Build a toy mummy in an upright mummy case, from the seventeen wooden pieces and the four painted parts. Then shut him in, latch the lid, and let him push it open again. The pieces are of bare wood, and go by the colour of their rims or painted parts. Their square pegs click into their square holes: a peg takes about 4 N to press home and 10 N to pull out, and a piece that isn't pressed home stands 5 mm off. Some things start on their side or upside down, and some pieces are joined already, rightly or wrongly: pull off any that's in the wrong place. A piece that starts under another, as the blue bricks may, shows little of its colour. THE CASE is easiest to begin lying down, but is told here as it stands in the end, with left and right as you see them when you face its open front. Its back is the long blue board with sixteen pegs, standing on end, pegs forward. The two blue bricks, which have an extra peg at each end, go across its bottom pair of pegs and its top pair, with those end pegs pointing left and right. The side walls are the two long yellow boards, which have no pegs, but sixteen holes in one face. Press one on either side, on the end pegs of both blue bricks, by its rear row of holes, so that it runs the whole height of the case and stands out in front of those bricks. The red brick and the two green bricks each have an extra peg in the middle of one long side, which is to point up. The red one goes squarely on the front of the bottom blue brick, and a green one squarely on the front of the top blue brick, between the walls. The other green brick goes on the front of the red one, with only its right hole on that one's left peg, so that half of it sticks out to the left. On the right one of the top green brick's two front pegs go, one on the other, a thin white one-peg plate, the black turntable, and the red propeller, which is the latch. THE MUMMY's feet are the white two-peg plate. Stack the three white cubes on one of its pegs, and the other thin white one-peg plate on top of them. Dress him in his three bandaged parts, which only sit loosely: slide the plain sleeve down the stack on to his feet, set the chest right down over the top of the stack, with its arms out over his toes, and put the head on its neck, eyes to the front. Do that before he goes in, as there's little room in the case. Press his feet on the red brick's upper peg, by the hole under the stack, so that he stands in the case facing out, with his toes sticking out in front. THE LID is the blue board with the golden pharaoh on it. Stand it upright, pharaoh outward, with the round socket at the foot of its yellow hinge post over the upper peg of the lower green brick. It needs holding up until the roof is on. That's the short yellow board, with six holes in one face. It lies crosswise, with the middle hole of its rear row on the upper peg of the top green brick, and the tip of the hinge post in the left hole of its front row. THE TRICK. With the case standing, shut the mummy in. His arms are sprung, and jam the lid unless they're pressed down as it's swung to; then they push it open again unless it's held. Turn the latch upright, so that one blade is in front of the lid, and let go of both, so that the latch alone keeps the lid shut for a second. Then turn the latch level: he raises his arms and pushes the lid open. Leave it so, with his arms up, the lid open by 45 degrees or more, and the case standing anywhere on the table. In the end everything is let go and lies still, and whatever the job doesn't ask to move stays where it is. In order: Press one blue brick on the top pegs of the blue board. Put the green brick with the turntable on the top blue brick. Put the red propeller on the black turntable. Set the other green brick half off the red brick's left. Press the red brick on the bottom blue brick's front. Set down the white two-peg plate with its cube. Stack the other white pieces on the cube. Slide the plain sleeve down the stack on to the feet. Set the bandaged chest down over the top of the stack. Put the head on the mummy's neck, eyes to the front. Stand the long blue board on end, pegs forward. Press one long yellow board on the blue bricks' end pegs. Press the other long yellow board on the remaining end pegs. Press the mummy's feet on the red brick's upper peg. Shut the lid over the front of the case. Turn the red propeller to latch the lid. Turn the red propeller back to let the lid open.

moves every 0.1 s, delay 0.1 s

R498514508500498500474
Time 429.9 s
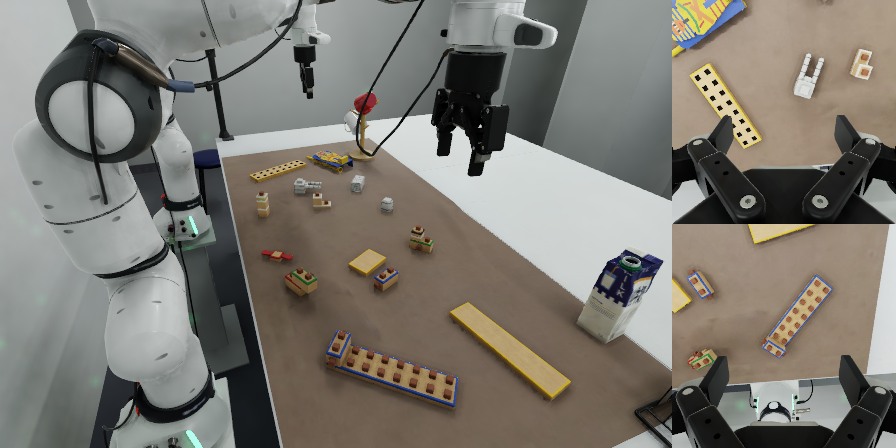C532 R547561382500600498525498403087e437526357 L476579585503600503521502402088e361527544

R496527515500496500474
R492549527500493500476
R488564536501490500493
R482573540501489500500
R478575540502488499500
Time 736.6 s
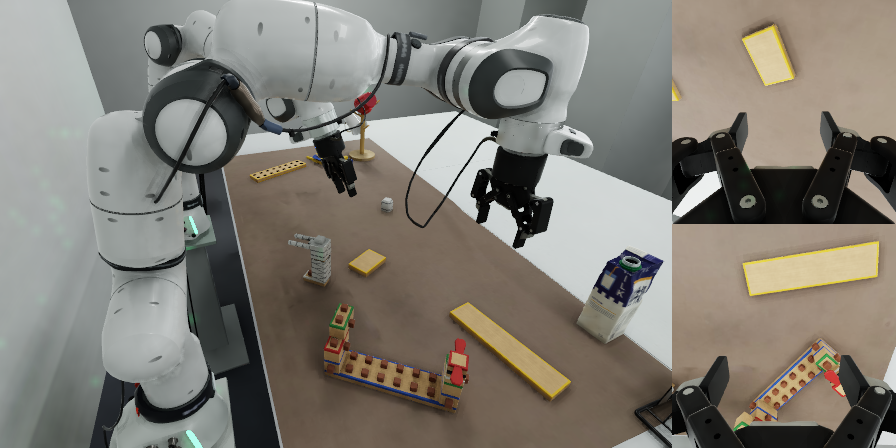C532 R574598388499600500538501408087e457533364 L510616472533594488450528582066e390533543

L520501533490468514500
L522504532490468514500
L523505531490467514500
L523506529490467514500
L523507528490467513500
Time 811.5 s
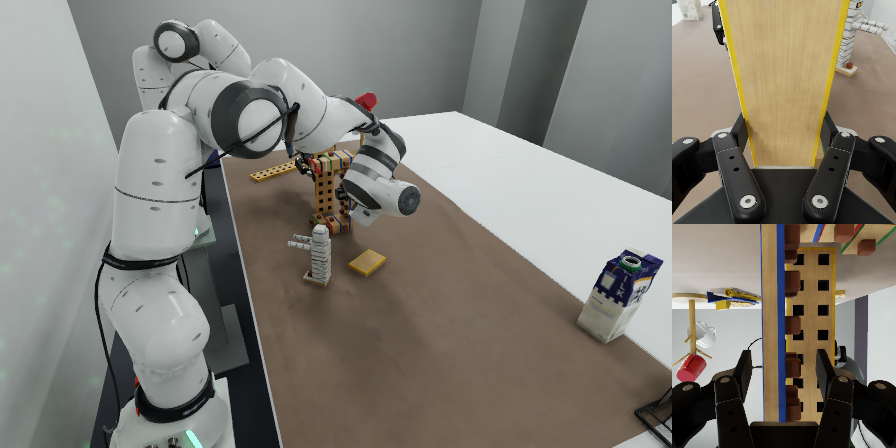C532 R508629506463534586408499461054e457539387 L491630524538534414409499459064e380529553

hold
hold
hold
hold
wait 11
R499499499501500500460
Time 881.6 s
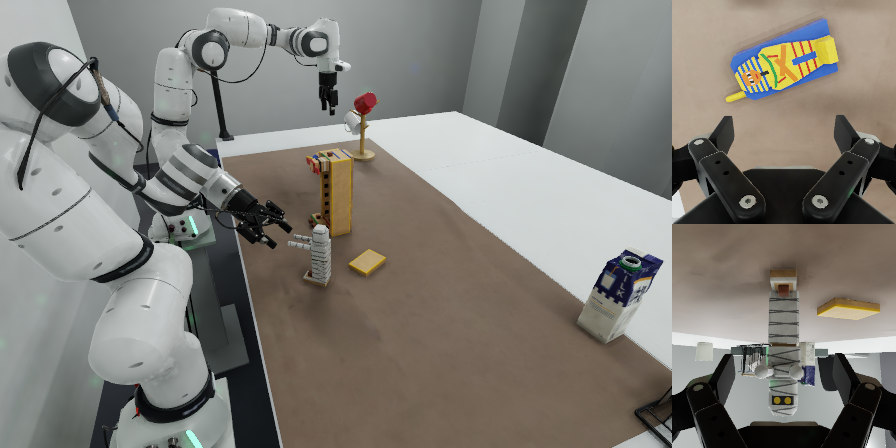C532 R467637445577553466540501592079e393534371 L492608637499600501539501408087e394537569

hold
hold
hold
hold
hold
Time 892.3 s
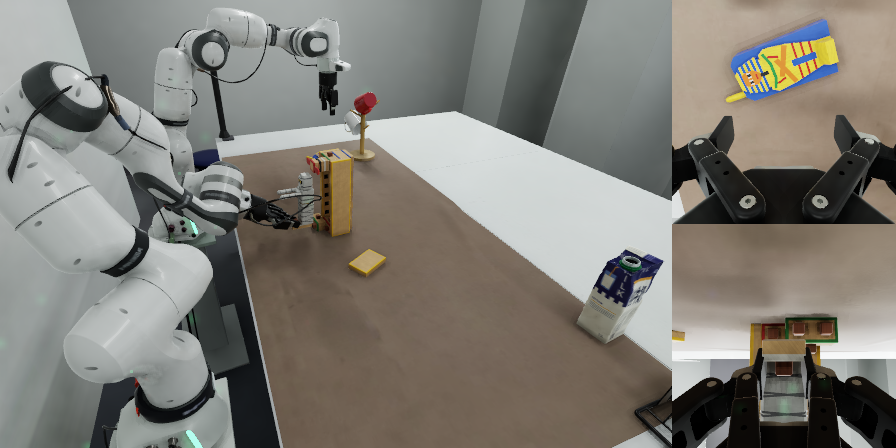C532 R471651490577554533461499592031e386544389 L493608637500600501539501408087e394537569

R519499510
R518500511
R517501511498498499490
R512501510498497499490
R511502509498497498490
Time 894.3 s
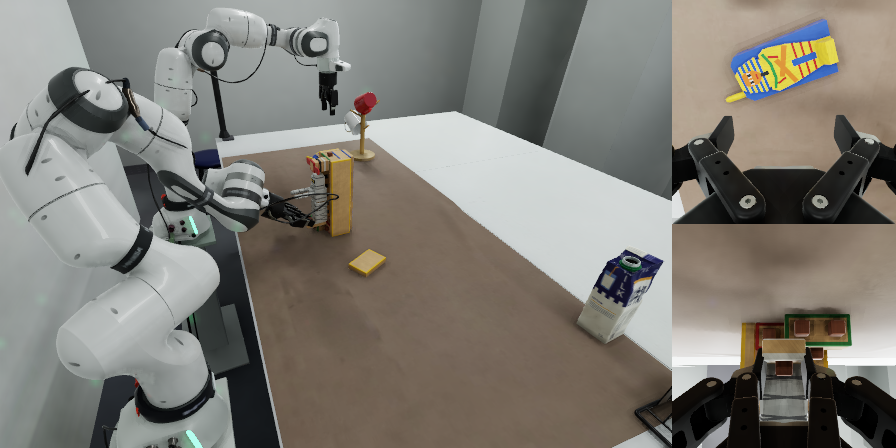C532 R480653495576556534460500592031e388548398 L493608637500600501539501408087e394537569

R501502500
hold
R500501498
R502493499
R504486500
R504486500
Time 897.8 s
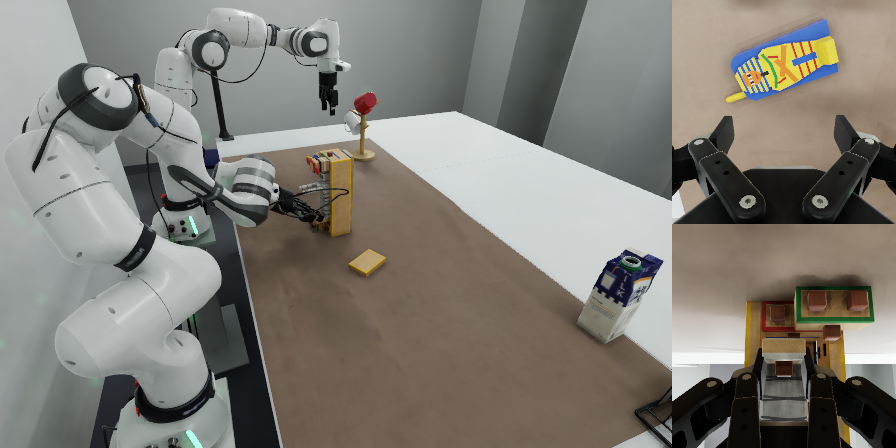C532 R488649496576556532461499592031e393546399 L493608637500600501539501408087e394537569

R503503512
R503503512
R503503510
R503503507
R501501504
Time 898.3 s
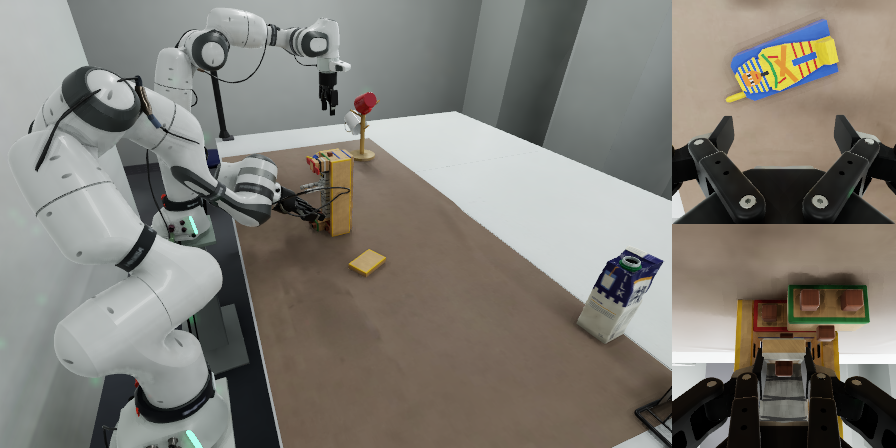C532 R489650499576556533460500591031e393548401 L493608637500600501539501408087e394537569

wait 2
R499499499
R499499498
R499499498
R499499498
R499499498
R499499498
R499499498
R499499498
R499499498
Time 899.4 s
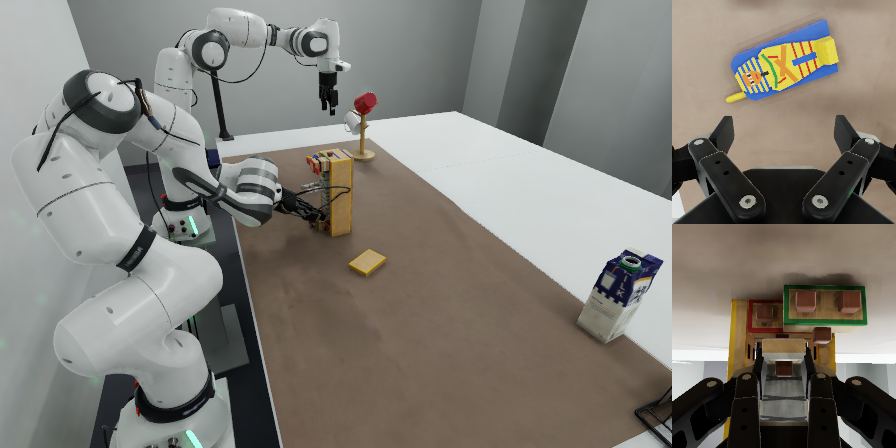C532 R489650499576555534459500591031e392549402 L493608637500600501539501408087e394537569

R499499498
R499499498
R499500498
R499500498
R499501498
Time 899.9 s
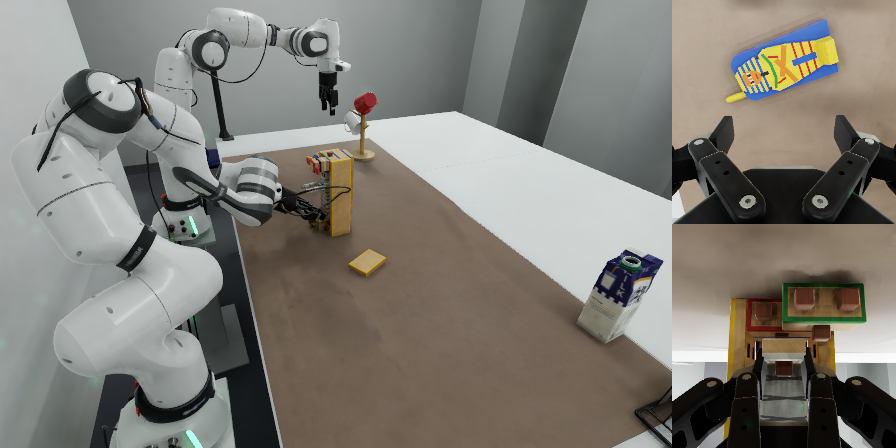C532 R489650500576556534460500591031e392549402 L493608637500600501539501408087e394537569

R499501497
R500501497
R499501498
R500503499
R500505500
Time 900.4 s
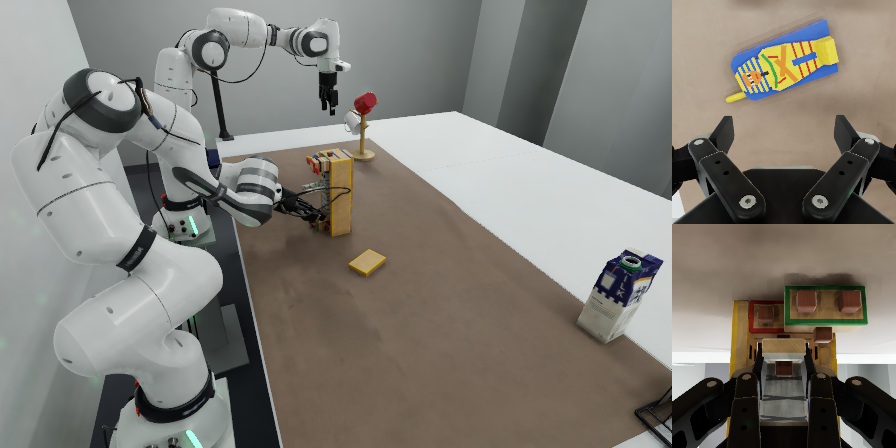C532 R489650499576556534460500592031e393548402 L493608637500600501539501408087e394537569

R500508501
R500508501
R500508502
R500508502
R500508502
R500508502
R500508502
R500507502
R500507502
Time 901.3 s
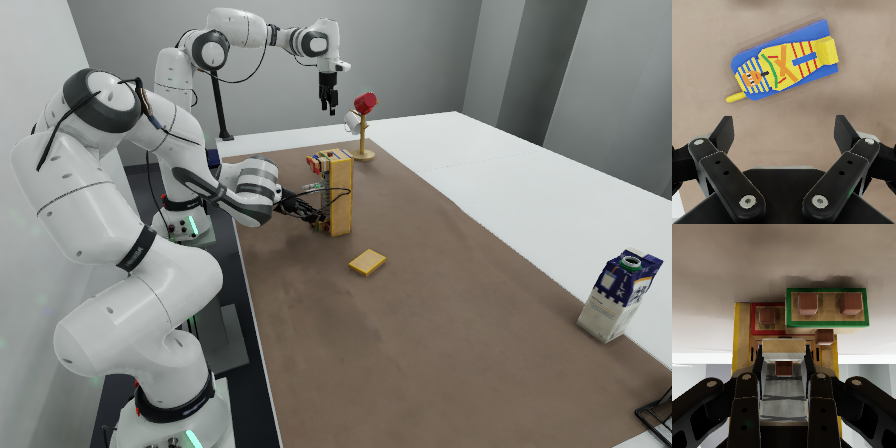C532 R488651499576556533460499592031e392549402 L493608637500600501539501408087e394537569

R501507502
R501505502
R502502502
R503500502
R503499502
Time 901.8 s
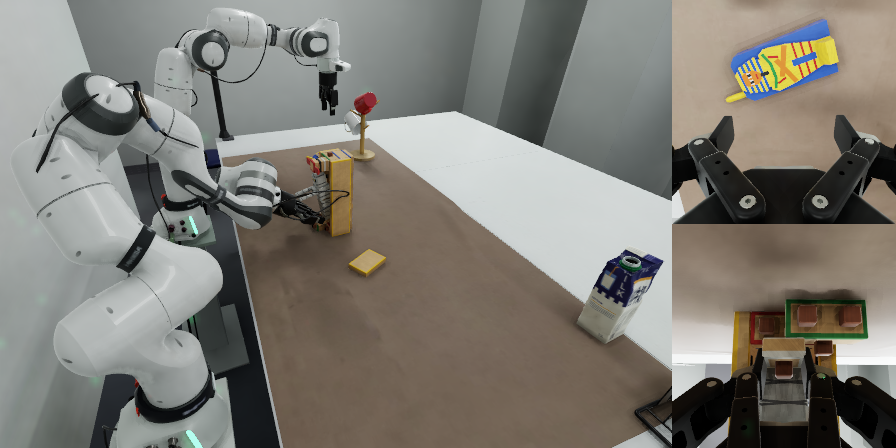C532 R488653499576556533460500592031e391551403 L493608637500600501539501408087e394537569

R503499502
R500506499
R497514496499500501490
R495520493499500502490
R494525491498500503490
R493529490498500504490
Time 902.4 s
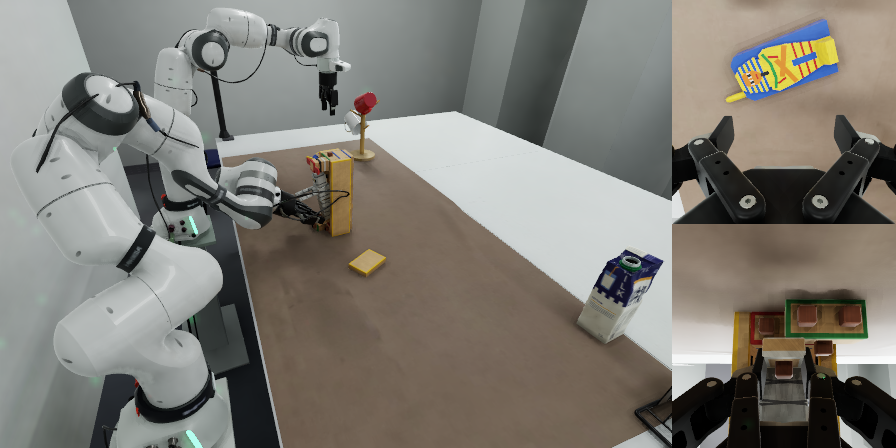C532 R488653499576555534460499592031e391551403 L493608637500600501539501408087e394537569

R492532488497499504490
R492532488494497505490
R492531488491495506490
R492532488494496505490
R492532487497496504490
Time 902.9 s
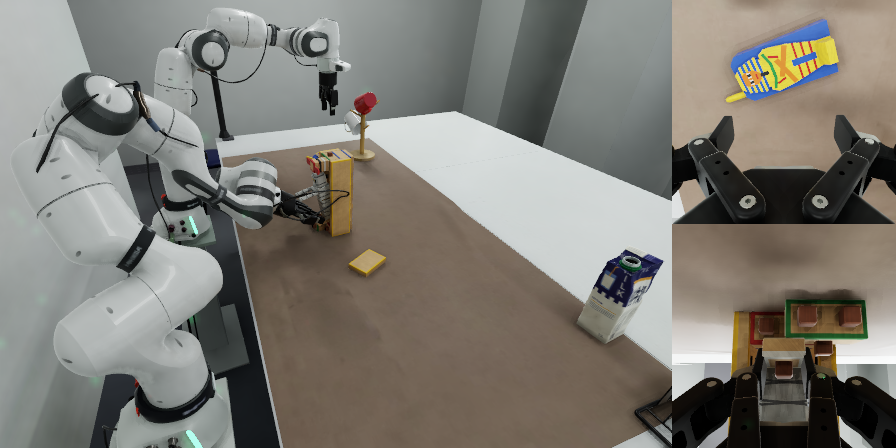C532 R488653499576555534459500591031e391551403 L493608637500600501539501408087e394537569

R492532488499501507490
R491531489499506509490
R491530489496506509490
R491530489492505510490
R491528489493500506490
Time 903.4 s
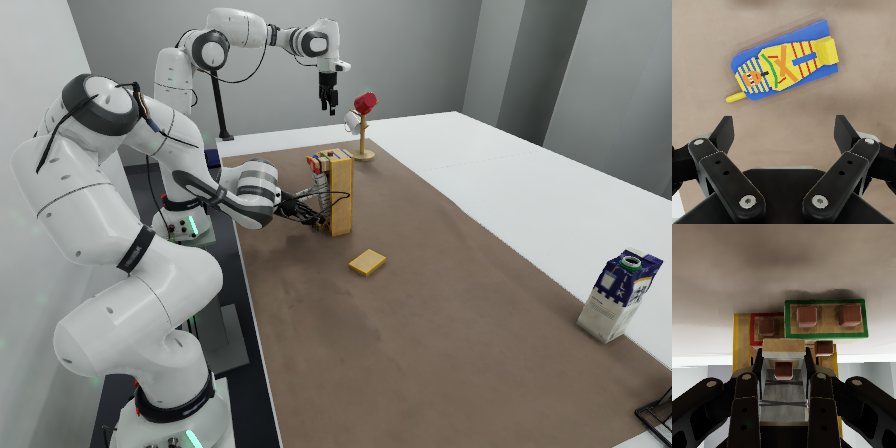C532 R488653499576555533461498592031e390551404 L493608637500600501539501408087e394537569

R500500500500500500490
hold
R499499500
R499499499
R499498499
R498497498
R498496498
R498495497
R497494497
R497494496
R497494496
R495502494499499501490
R492510491497498501490
R490518488496498503490
R488525485496498504490
R487530483495499505490
R486534481495499505490
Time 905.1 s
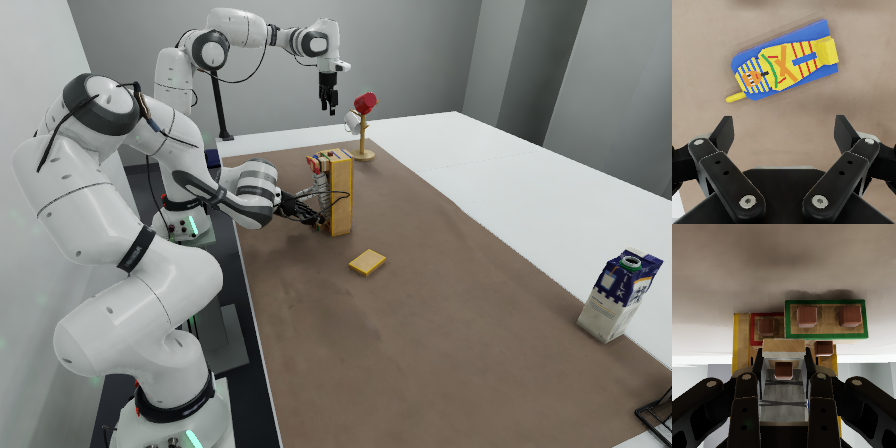C532 R488653499576555534461498592031e391551404 L493608637500600501539501408087e394537569

R486534482492499506490
R486533482488499506490
R486534481490497505490
R486534481494495504490
R486534480498496506490
R486534480501497506490
R486534480501500508490
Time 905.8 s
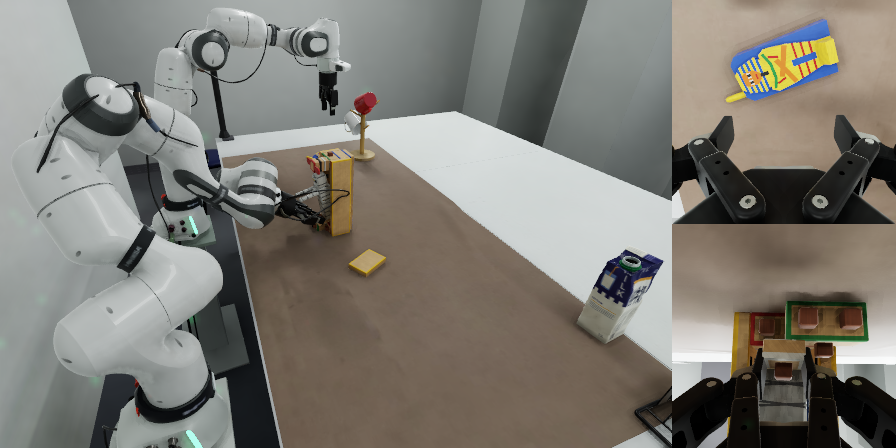C532 R488653499576555535458500591031e390552404 L493608637500600501539501408087e394537569

R486533481500503509490
R486532482497505511490
R486532482495507514490
R486531483492505514490
R500500500500500500490
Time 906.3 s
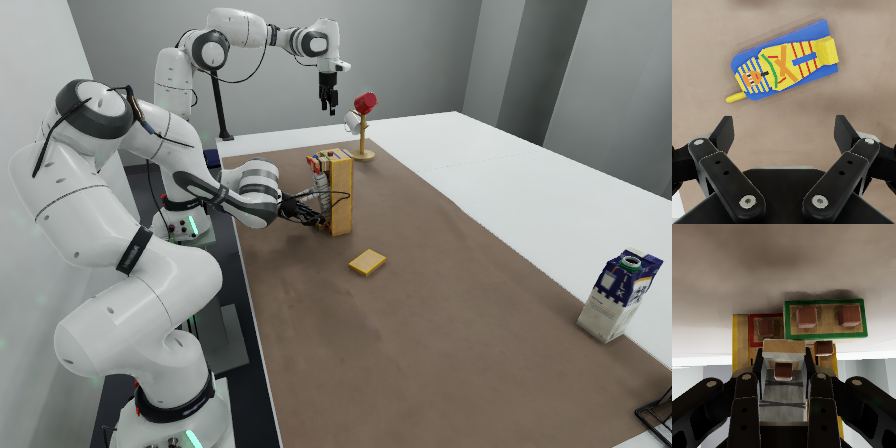C532 R488653499575555536459495591031e387554405 L493608637500600501539501408087e394537569

hold
R499499499
R499498499
R499498499
R498497498
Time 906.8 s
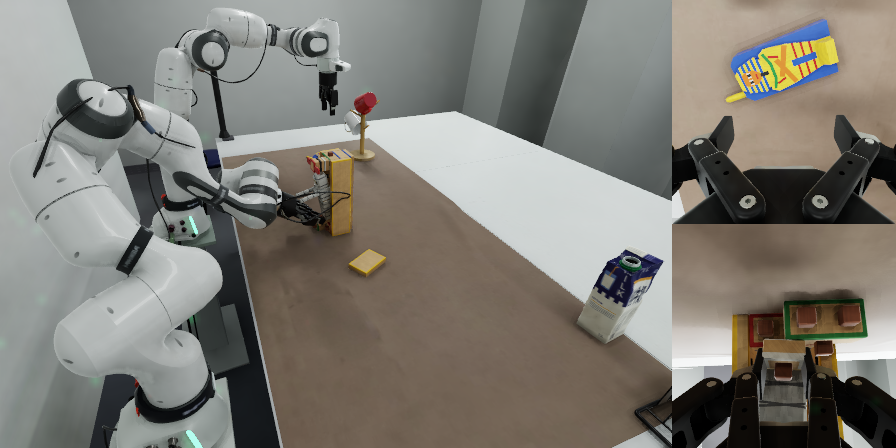C532 R488653499575555536459495591031e388554405 L493608637500600501539501408087e394537569

R498496498
R498495497
R498495497
R499491498498500499490
R500488499495501498490
R500488499495501498490
R500488499496501499490
R500488499
R500488499
R500488499
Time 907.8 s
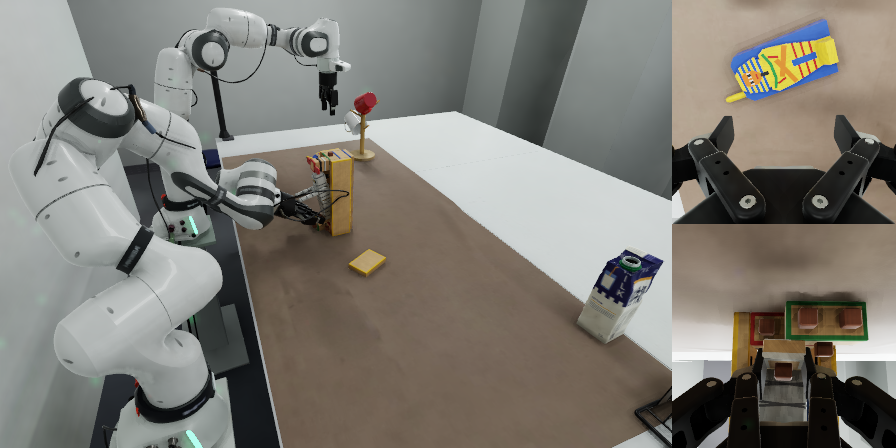C532 R488653499577554535459500591031e389553404 L493608637500600501539501408087e394537569

R500488499
R499489499
R498492499
R497495499
R498498498
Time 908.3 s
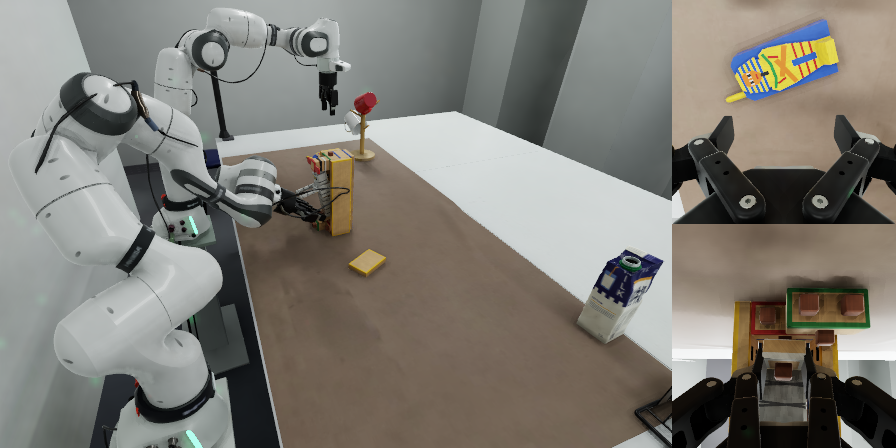C532 R488651499577555533460500592031e391550402 L493608637500600501539501408087e394537569

R499498499
hold
R501499501
R501499502
R501499502
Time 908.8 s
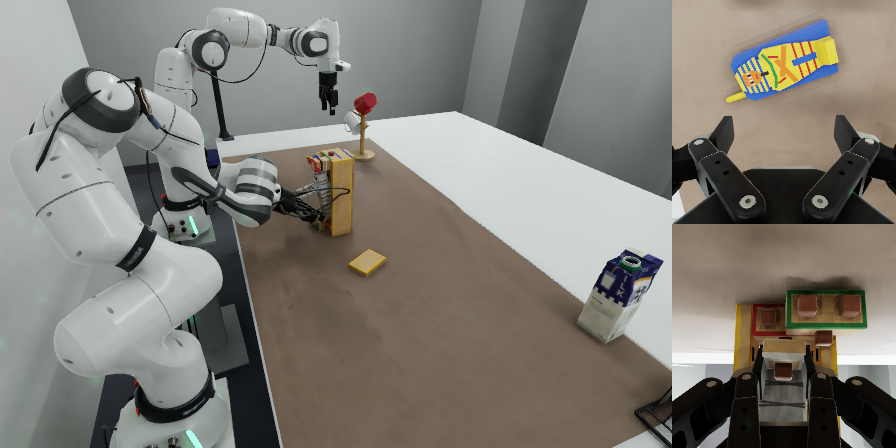C532 R488650498576556533460500592031e392548401 L493608637500600501539501408087e394537569

R501502502
R502505503
R502507504
R502508504
R503507504
R503506504
R503506504
R503506504
R502505505
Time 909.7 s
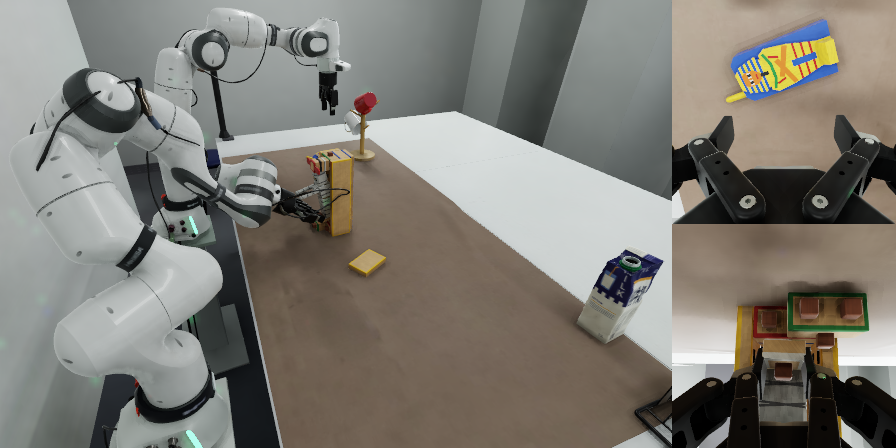C532 R488651498576556533460501592031e392549402 L493608637500600501539501408087e394537569

R501503506
R500502505
R500500503
hold
R499498501
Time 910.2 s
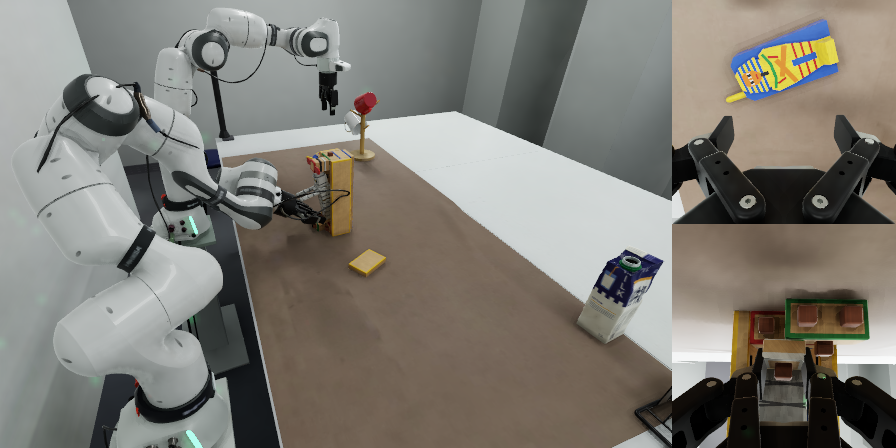C532 R489653499577555533460501592031e390551404 L493608637500600501539501408087e394537569

R499498501
R499498501
R499498501
R499498501
R499498500
R500498500
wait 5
R499495498
R499493496
R499494496
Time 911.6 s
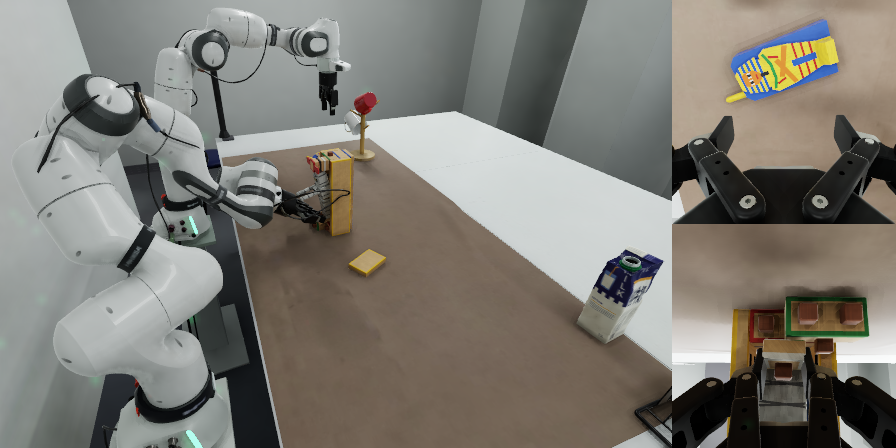C532 R489652500576555534460499592031e391551404 L493608637500600501539501408087e394537569

R498496494
R497499494
R497500493
R497501493
R497501493
R498501493
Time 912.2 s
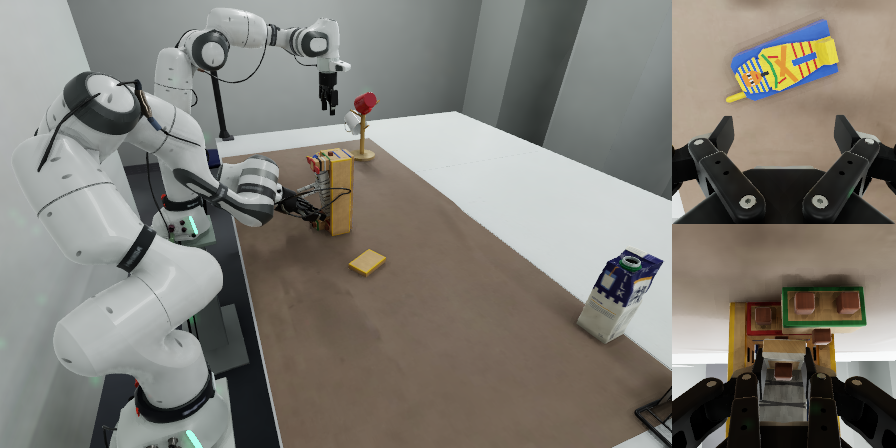C532 R489651500576555534460498592031e391550403 L493608637500600501539501408087e394537569

R499500493
R499501494
R500501495
R500500497
hold
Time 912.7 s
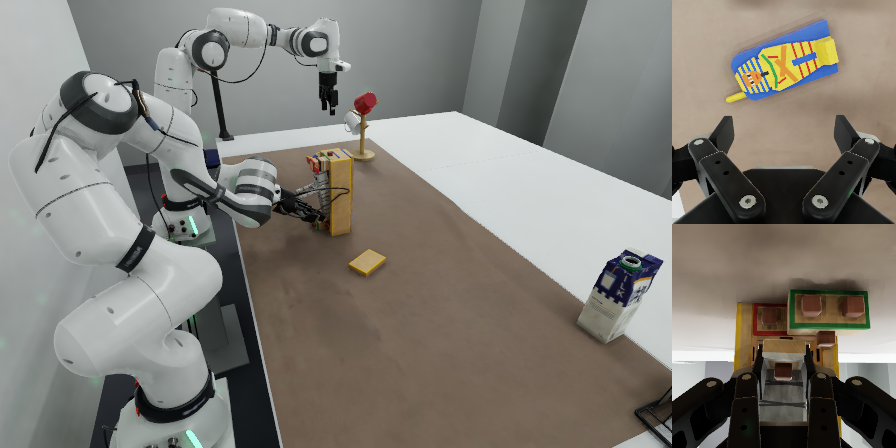C532 R488651499576555533460500592031e391550402 L493608637500600501539501408087e394537569

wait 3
R501503501
R501506502
R502509503
R502510503
R502509503
R502509504
R502509504
R502509504
R502509504
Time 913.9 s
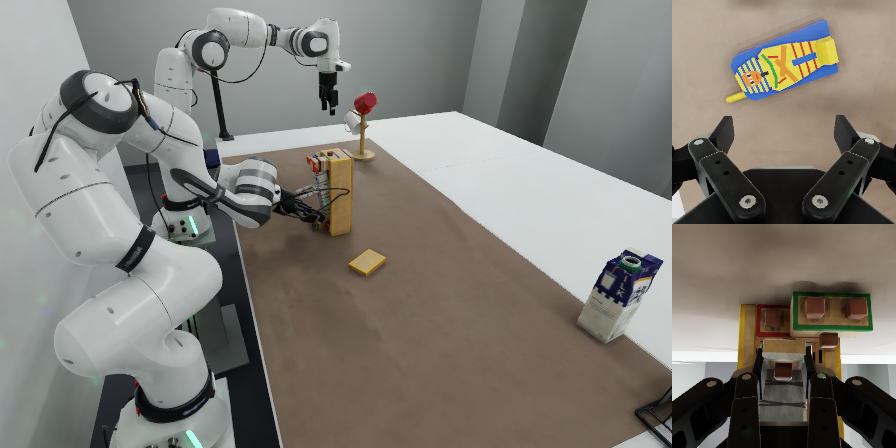C532 R488651498576555533460501592031e391549402 L493608637500600501539501408087e394537569

R502507504
R502505505
R502502506
R502502505
R501501504
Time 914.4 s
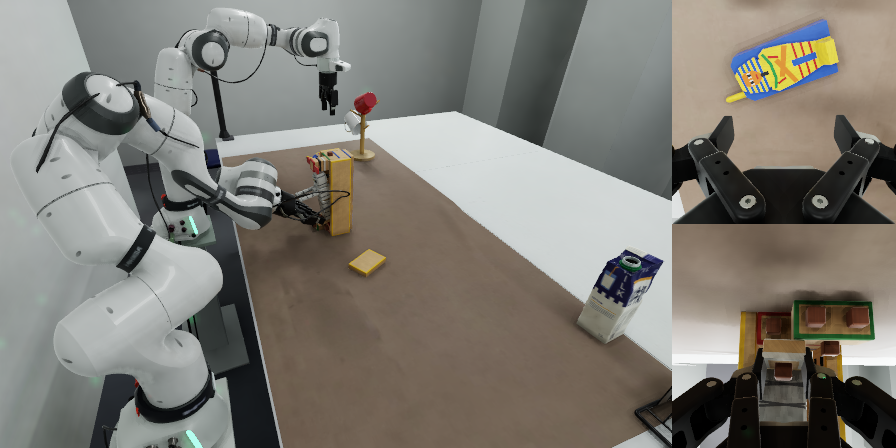C532 R488653498576555533460500592031e391551403 L493608637500600501539501408087e394537569

R501501503
R499496501
R498491498
R498491498
R498491498
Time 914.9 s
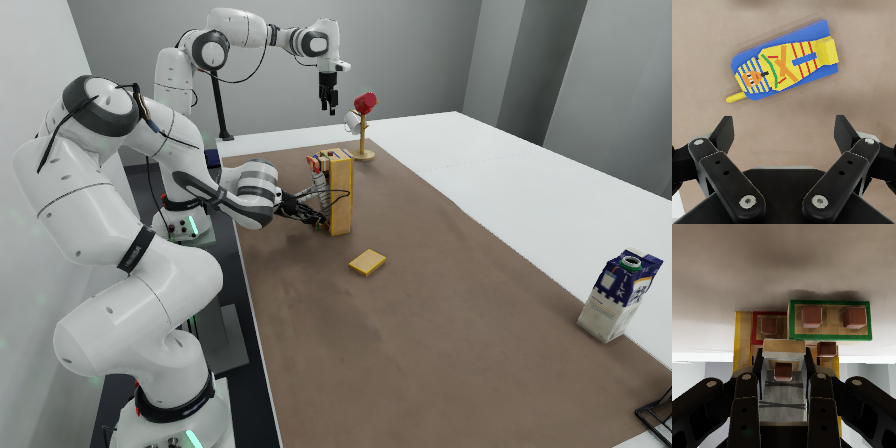C532 R489653499577555534460500592031e390552404 L493608637500600501539501408087e394537569

R498491498
R498491498
R498491497
R498492497
R498493497
R497495496
R497497496
R498500495
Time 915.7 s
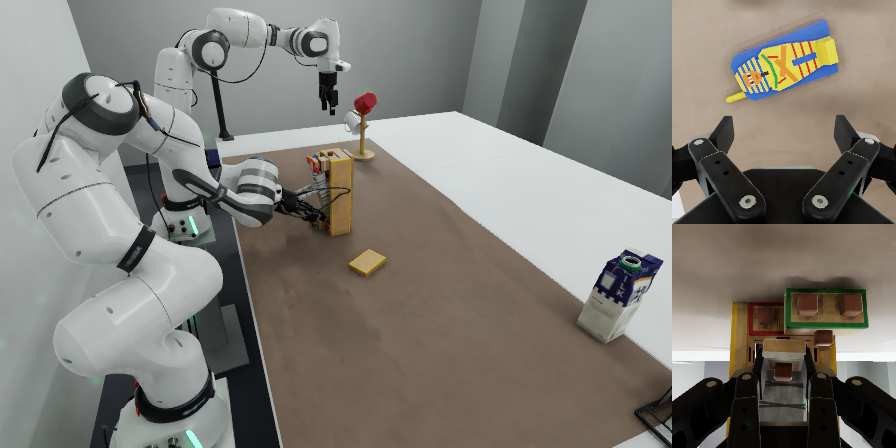C532 R489651500576555534460499591031e391550403 L493608637500600501539501408087e394537569

R499500495
R500500497
R501500498
hold
hold
